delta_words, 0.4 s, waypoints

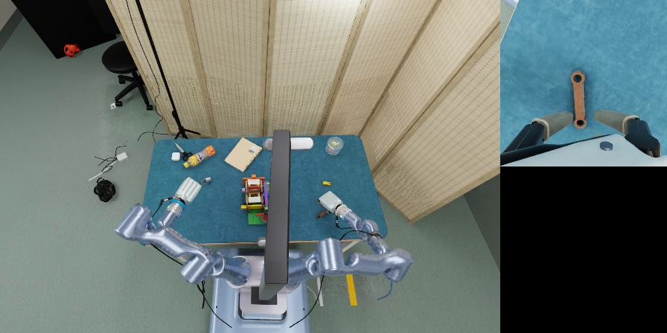R 384 1336 496, -2 100 -6, -55 4 84, 23, tips -6 73 133, -4 120 140, -12 86 85, -30 86 81, -49 91 78. L -277 1133 505, -5 95 32, 50 -26 83, 18, tips -8 73 133, -6 117 140, 5 86 85, 23 87 81, 41 93 78. Camera 1403, -1 87 49, 100 1 0

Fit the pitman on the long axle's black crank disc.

R right 11 down 10 near 8 tipaway 3 ccw 3 tipright 1 open 6t500500500i500500500r500500500l500500500 L right 0 tipaway 0 open 7t500501500i500500500m500500500
